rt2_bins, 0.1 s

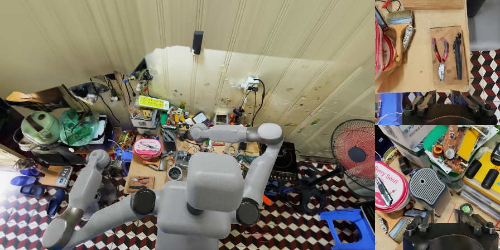R 451 109 215, 25 37 -89, 63 -76 -14, 36. L 187 448 153, -1 -17 -99, -100 3 0, 26. Camera -97 41 1416, 47 2 -88, 9 -100 2

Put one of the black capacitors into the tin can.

0 146 121 128 126 130 111 148 128 128 128 128 128 128 176
